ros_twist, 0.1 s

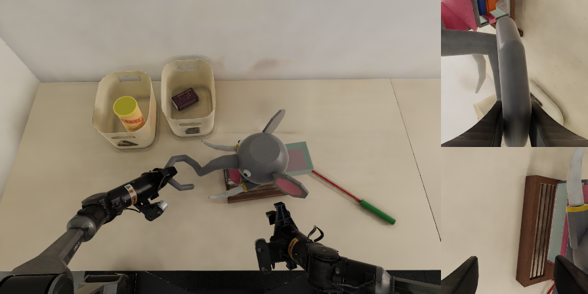R 146 -119 156, 48 26 -83, 82 20 54, 60. L 295 162 149, 59 -61 -52, -9 60 -80, 19. Camera 21 8 915, 42 1 -91, 0 -100 -1

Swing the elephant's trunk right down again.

right_twist: {linear: {x: 0.000, y: 0.000, z: 0.000}, angular: {x: 0.00, y: 0.00, z: 0.00}}
right_gripper: {position: 0.060}
left_twist: {linear: {x: 0.006, y: -0.037, z: -0.124}, angular: {x: 0.03, y: 0.32, z: -0.15}}
left_gripper: {position: 0.014}
